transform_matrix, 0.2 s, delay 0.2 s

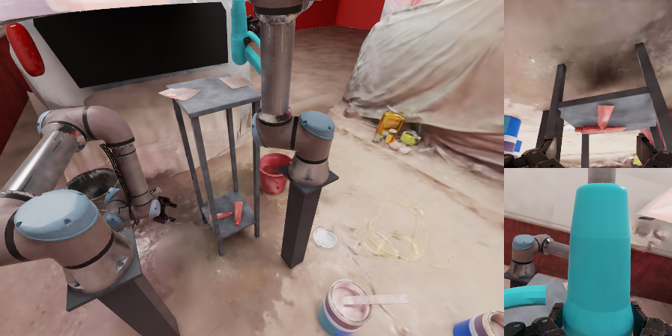R 380 -281 1059, 2 93 -36, 97 6 23, 72. L 392 132 303, -27 -76 -60, 94 -34 0, 87. Camera -452 149 1213, 67 -38 -64, -50 -86 -2
right matrix: -0.232 0.972 0.024 0.380 0.353 0.062 0.934 -0.281 0.906 0.225 -0.357 1.059; gripper: 0.072
left matrix: 0.207 0.940 -0.271 0.392 0.559 -0.341 -0.756 0.132 -0.803 0.004 -0.596 0.303; gripper: 0.087

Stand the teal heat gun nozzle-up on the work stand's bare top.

right matrix: -0.018 1.000 0.002 0.438 0.263 0.003 0.965 -0.159 0.965 0.018 -0.263 1.036; gripper: 0.031
left matrix: 0.207 0.940 -0.271 0.392 0.560 -0.341 -0.755 0.132 -0.802 0.005 -0.597 0.303
